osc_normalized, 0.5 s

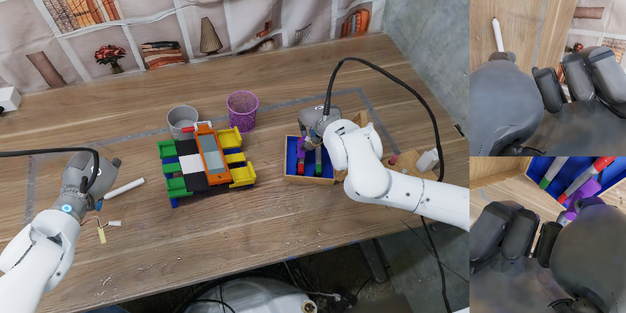R 540 -238 105, 5 -3 -100, -92 39 -6, 13, tips -31 -158 224, -28 -178 225, -10 -145 131, 11 -149 125, 27 -153 115. L 510 259 182, 48 25 -84, 83 -45 34, 34, tips -29 144 235, -29 185 235, -4 146 139, 19 148 135, 33 153 123. Camera 48 86 875, 53 -15 -83, -27 -96 0

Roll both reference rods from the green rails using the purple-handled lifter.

[0.002, -0.003, 0.156, 0.000, -0.002, -0.001, 1.00, 0.000, 0.000, 0.000, 0.000, 0.000, 0.000, 0.000, 0.000, 0.000, 0.000, 0.000, 0.000, 0.000, 0.000, 0.000, 0.000, 0.000, 0.000, 0.000, 0.000, 0.000, 0.26, 0.000, 0.000, 0.000, 0.000, 0.000, 0.000, 0.000, 0.000, 0.000, 0.000, 0.000, 0.000, 0.000, 0.000, 0.000]
